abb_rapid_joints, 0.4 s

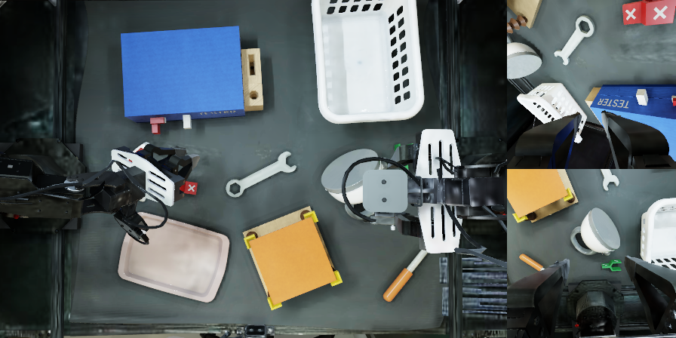R joints 1 -28 19 0 83 2, -6 -207 279, 0 25 -97, 100 1 0, 64. L joints -4 -20 46 39 34 76, 54 121 160, 30 -58 -76, 38 80 -46, 22. Camera 0 -2 857, 4 1 -100, 0 -100 -1
T_ROB_R: MoveAbsJ [1.0,-28.0,19.1,-0.3,83.4,1.6], vmax, fine, tool0;
T_ROB_R: g_MoveTo 63.8;
T_ROB_L: MoveAbsJ [-4.1,-19.9,46.1,39.0,34.2,75.7], vmax, fine, tool0;
T_ROB_L: g_MoveTo 21.9;

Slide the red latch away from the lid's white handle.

T_ROB_L: MoveAbsJ [-1.3,-13.3,41.6,33.4,63.9,72.3], vmax, fine, tool0;
T_ROB_L: g_MoveTo 22.0;
